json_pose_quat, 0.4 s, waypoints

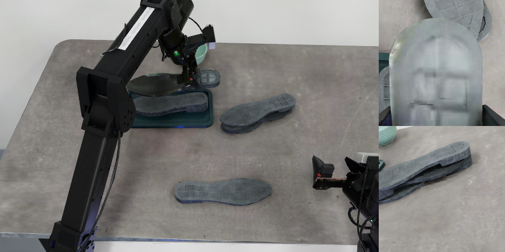R 235 -255 116, 93 26 -26, 19 -94 -29, 88. L 453 60 181, 15 -39 -91, -99 -10 -12, 54. Camera -318 63 822, 68 1 -73, 2 -100 0
{"right": {"position": [0.235, -0.255, 0.116], "rotation": [0.173, -0.793, 0.009, -0.583], "gripper": 0.088}, "left": {"position": [0.453, 0.060, 0.181], "rotation": [0.092, 0.716, -0.665, 0.192], "gripper": 0.054}}

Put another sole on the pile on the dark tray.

{"left": {"position": [0.505, 0.082, 0.112], "rotation": [0.088, 0.710, -0.670, 0.200], "gripper": 0.013}}
